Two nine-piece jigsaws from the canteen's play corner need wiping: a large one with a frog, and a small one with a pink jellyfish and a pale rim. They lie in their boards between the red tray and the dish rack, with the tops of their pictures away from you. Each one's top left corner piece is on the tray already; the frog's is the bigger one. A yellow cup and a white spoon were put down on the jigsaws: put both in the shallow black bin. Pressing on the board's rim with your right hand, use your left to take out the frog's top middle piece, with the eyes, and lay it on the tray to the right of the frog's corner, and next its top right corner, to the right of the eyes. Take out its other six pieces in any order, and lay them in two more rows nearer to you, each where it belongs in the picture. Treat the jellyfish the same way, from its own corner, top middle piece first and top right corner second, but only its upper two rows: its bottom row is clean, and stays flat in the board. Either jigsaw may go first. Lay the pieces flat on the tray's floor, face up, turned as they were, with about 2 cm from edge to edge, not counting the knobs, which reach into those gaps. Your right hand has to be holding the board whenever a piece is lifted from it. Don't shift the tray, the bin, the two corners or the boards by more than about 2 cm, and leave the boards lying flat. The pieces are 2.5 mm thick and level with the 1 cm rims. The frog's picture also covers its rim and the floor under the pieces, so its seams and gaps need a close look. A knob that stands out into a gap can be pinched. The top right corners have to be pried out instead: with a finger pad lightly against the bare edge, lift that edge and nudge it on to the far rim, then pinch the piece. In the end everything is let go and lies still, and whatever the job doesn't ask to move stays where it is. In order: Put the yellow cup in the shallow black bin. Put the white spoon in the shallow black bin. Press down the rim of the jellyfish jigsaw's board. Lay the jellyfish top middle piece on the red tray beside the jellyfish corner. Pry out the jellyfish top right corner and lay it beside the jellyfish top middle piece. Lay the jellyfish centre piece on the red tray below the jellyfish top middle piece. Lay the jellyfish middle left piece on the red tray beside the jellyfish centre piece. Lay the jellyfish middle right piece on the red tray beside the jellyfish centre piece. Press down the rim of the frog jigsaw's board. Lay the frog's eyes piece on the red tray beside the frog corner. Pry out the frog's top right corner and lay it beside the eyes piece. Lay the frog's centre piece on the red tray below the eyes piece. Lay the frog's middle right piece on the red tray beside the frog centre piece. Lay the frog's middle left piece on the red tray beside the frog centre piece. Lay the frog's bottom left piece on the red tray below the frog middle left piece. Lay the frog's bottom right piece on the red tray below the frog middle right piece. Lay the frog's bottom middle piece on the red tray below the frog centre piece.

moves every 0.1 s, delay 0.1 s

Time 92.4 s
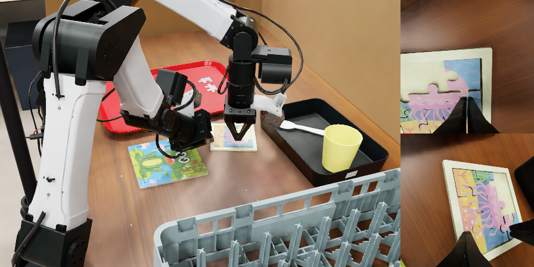C535 R506642440559563551580445476000 L522640436501600501489501401004

R499506496 L507466500498500492500
R499506496 L506471500498500493500
R499506496 L506472500498500493500
R499506496 L506472500498500493500
R499506496 L505472500498500493500
R499506496 L505474499498500494500
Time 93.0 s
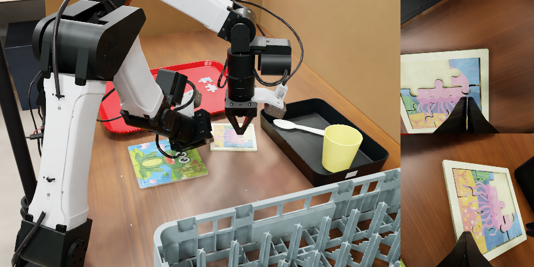C535 R506642440559563551580445476000 L523635437506600501490501401004

R499506496 L503481499498500496500
R499506496 L502491499
R499506496 L501497499
R499506496 L502498499
R499506496 L502498498
R499506496 L502498498
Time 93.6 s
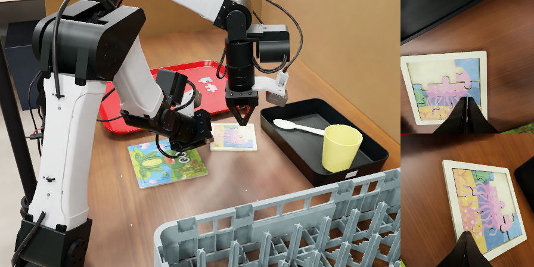C535 R506642440559563551580445476000 L524630437510600500490501400004

R499506496 L501499498
R499506496
R499506496
R499506496
R499506496
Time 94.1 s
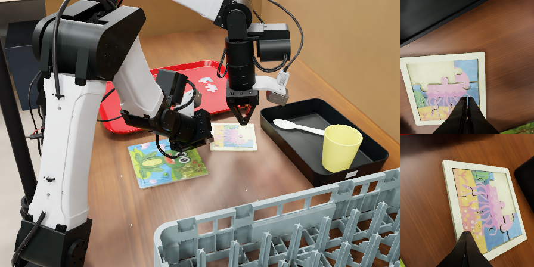C535 R506642440559563551580445476000 L524630437510600499490500400004

R499506496 L500505500501500501516
R499506496 L499510500501500502516
R499506496 L497515500501500504508
R499506496 L496520500501500505500
R499506496 L495523500501501506500
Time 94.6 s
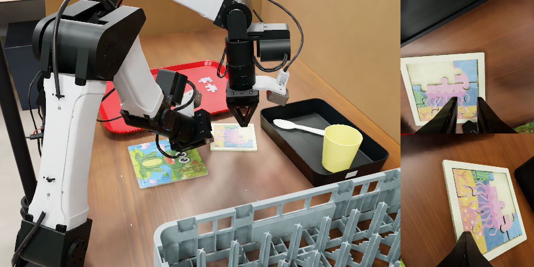C535 R506642440559563551580445476000 L524630436510599499490500400019

R499506496 L494525500501501507500
R499506496 L494526500501500507500
R499506496 L494525500501500507500
R499506496 L494524500501500506500
R499506496 L495524500501500506500
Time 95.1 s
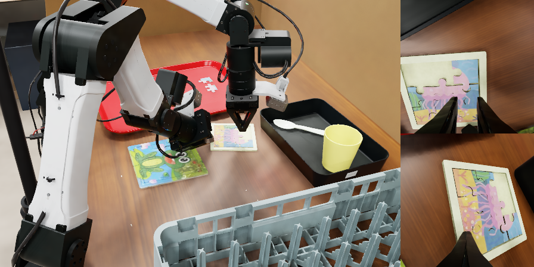C535 R506642440559563551580445476000 L524634437507600500490500400019

R499506496 L494522500501500506500
R499506496 L494521500501501506500
R499506496 L495519500501501505500
R499506496 L496517500501500504500
R499506496 L496517500501500504500
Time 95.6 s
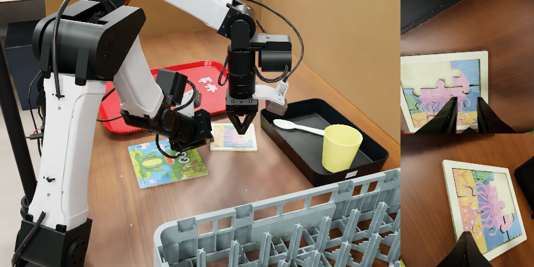C535 R506642440559563551580445476000 L523635437505600500490500401019

R499506496 L495517500501500505500
R499506496 L495514500501500504500
R499506496 L498508500
R499506496 L499502500
R499506496
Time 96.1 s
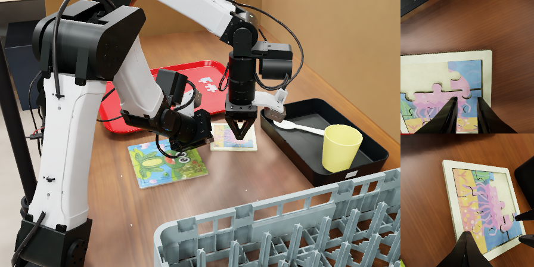C535 R506642440559563551580445476000 L522639437501600500490501401019

R499506496
R499506496 L498501501
R499506496
R499506496 L498501501
R499506496 L498501501
R499506496 L498501501
R499506496 L498501501
R499506496
R499506496
R499506496
R499506496
R499506496
R499506496 L504499499500499500534
R499506496 L507499498500498500534
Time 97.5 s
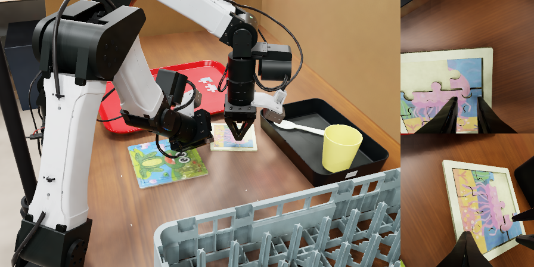C535 R506642440559563551580445476000 L522639437501600501490501401038

R499506496 L513499497500498499515
R499506496 L516499497500497499500
R499506496 L516499497499497498500
R499506496 L515498496499497498500
R499506496 L515498496500497498500
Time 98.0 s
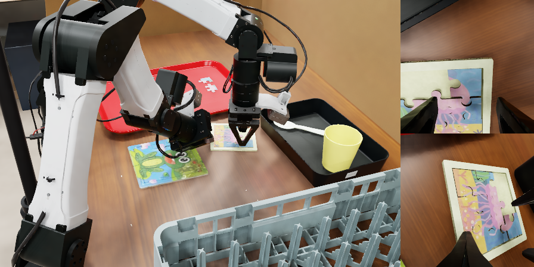C535 R506642440559563551580445476000 L524640436500600501492501400052

R499506496 L515498496500496498500
R499506496 L512498497500497498500
R499506496 L509498497
R499506496 L507498497
R499506496 L507498497
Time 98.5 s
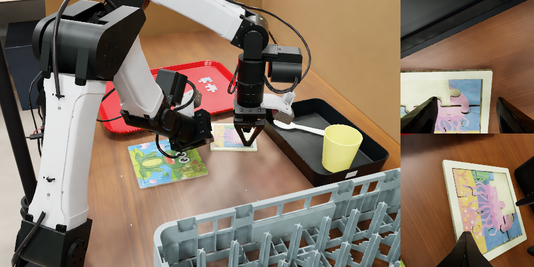C535 R506642440559563551580445476000 L527640436500600501495501400052

R499506496 L507498497
R499506496 L507498497
R499506496 L505498497
R499506496 L502499497
R499506496 L501499498
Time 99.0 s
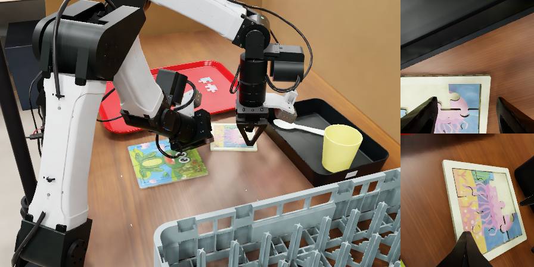C535 R506642440559563551580445476000 L528640436501600500495501400052

R499506496
R499506496
R499506496
R499506496
R499506496 L499503500500499501500
R499506496 L498507500
R499506496 L497509500500499502500
